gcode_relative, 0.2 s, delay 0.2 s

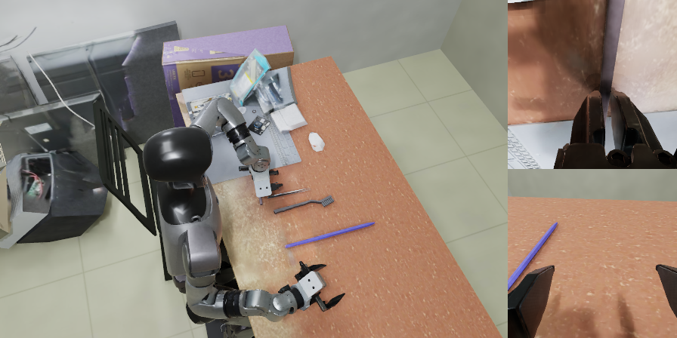R 307 -206 109, 93 26 -28, 26 -97 -4, 81. L 212 196 13, -2 16 -99, -100 9 3, 7. Camera 13 -546 1262, 13 53 -84, 97 -24 0

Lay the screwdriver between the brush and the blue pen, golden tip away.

T2 G91 G1 X0.5 Y-0.9 Z14.5 A-0.1 B-0.2 C-0.1 S0.0
